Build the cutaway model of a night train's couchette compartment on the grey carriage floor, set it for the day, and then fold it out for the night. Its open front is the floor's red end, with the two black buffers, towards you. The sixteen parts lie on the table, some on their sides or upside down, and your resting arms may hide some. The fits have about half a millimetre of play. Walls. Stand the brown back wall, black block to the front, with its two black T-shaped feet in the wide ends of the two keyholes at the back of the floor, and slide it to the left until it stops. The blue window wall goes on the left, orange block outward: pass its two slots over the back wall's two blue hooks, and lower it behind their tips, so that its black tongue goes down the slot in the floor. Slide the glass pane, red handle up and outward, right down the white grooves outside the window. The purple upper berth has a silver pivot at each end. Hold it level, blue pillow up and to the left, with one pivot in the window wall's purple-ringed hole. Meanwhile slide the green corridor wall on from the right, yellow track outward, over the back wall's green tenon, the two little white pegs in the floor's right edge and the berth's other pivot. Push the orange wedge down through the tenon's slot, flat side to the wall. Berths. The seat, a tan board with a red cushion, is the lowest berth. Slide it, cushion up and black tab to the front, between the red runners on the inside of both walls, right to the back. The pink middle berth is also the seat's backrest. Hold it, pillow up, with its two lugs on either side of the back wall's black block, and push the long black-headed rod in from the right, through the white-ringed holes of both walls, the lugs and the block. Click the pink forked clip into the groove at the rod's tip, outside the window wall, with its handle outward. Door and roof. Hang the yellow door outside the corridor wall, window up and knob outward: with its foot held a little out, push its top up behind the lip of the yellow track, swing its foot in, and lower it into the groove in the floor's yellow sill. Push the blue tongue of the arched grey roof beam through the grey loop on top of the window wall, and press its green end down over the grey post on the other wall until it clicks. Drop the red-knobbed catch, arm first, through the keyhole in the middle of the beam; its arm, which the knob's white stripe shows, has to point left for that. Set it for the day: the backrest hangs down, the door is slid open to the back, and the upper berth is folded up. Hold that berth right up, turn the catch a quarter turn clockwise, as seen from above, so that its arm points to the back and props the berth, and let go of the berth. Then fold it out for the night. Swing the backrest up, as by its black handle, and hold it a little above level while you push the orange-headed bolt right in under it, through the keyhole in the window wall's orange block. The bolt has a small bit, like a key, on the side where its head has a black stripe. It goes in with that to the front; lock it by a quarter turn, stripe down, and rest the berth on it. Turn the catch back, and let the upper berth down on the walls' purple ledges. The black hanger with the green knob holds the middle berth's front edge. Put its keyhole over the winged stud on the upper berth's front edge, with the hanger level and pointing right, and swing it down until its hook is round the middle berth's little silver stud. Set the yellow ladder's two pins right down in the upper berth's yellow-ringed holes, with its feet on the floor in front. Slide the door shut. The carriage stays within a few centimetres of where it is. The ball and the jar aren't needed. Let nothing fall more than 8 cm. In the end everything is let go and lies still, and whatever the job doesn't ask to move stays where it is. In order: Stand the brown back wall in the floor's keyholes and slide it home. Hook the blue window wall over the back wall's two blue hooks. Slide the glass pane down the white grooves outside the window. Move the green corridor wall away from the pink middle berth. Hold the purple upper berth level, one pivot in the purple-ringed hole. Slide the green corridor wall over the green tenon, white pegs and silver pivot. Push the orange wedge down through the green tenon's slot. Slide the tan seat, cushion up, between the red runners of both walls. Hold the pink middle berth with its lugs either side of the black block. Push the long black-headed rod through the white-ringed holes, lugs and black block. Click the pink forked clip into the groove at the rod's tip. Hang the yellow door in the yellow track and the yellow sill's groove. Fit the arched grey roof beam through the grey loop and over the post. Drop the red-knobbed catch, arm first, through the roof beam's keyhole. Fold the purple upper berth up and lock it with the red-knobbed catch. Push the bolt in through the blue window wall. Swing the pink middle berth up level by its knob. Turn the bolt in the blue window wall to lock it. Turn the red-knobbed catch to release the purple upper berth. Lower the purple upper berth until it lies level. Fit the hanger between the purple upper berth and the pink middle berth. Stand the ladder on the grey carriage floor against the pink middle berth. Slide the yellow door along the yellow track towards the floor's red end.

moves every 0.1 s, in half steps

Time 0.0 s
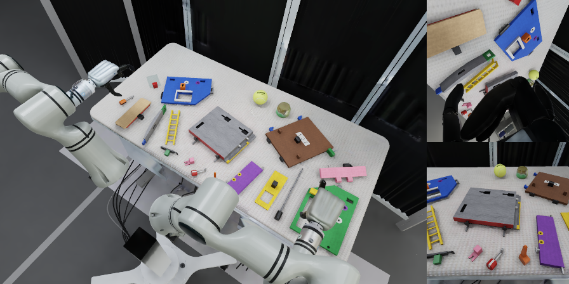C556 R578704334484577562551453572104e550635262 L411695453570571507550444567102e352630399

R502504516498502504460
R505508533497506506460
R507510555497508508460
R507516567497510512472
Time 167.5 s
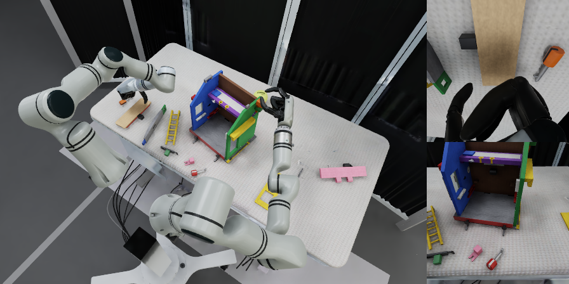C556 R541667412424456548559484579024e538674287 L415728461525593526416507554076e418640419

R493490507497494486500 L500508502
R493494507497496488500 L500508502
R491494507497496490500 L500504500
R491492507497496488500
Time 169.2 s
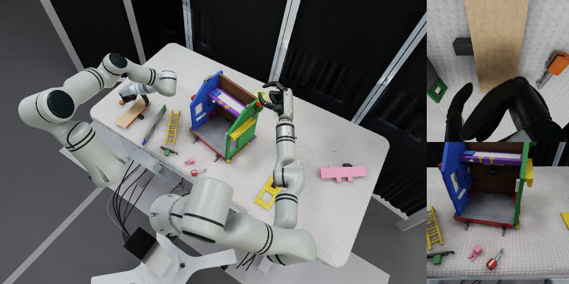C556 R539665414418466545554479582024e543670289 L415734462525593526416507554076e421644417

L502512500
L502514502
L504516500
L504514502
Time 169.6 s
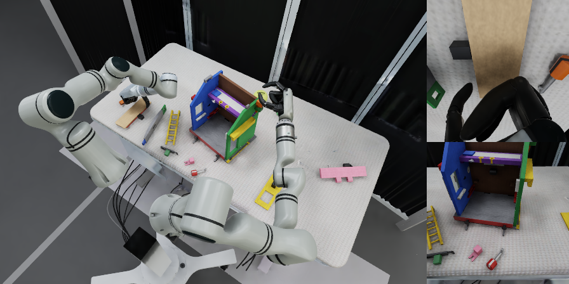C556 R539665414418466545554479582025e543670289 L416736462525593526416507554076e422647415

L504514502
L504514502
L502508500
hold
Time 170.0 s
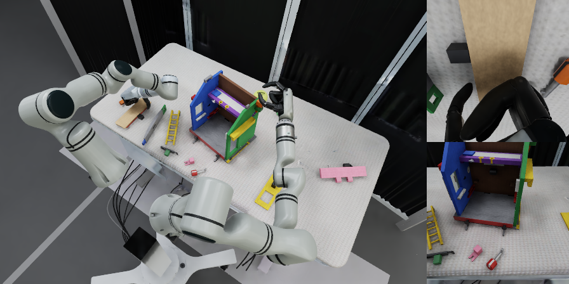C556 R539665414418466545554479582025e543670289 L416738462525593526416507554076e423648414

L500500502498502500460
L500500502498502500460
L500498502500500500460
L500500502500500500460
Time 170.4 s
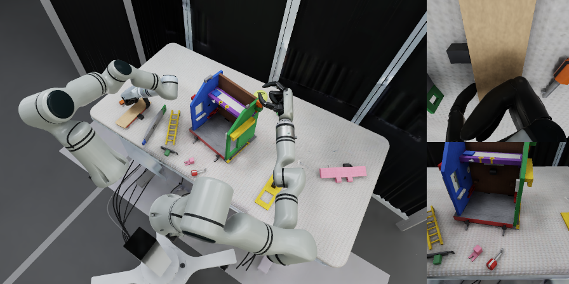C556 R539665414418466545554479582025e543670289 L416738462525594525417508555061e423648414

L500500500500500500460
hold
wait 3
L500478500
L500458500
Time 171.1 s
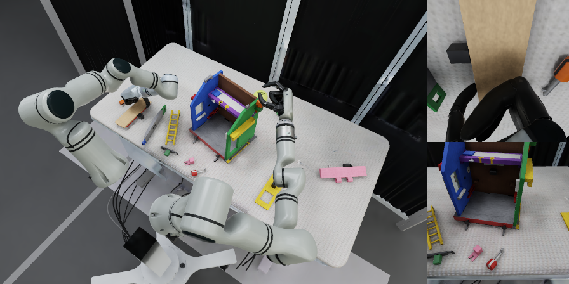C556 R539665414418466545554479582025e543670289 L416736462525594525417508555061e422646415

L498452504
L498460504
L500478502
L500494500
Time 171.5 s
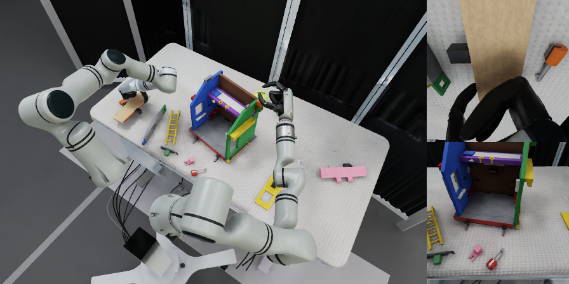C556 R539665414418466545554479582025e543670289 L416729462525594525417507555061e420641418

hold
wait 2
R494496503499498494509 L504494498499500494490
R489492509497496490509 L508486499497500488490
R472484517496490478506 L514468503496502478490
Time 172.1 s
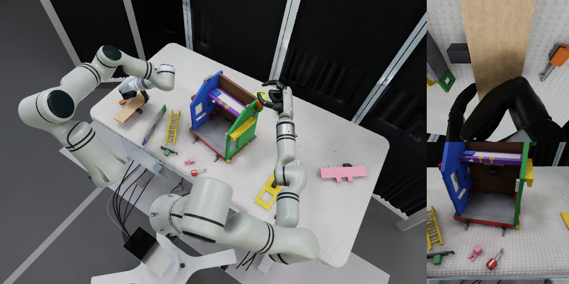C556 R538664415415471544551478583030e545668290 L417728461531592523418514555061e415637420

R462480520495486469500 L520458502495504467490
R455476524494484463500 L520450504494504463490
R455478526494484461500 L522448504494502461490
R453476525494484461500 L524446504494502459490
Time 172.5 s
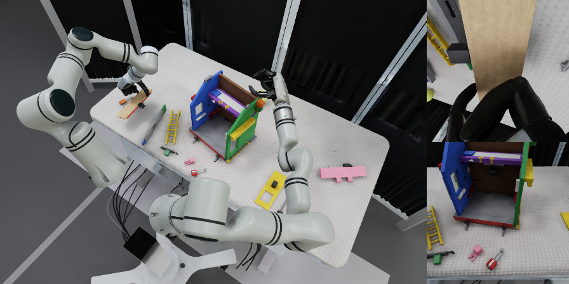C556 R530660419407495535535471589030e552657296 L422719461554582517426537556061e399625423

R453478525494484463500 L524446504494504459490
R453478525494484463500 L526446505494502459490
R453478525494486461500 L528446503494500461490
R457476524493486465500 L536442502493496465490
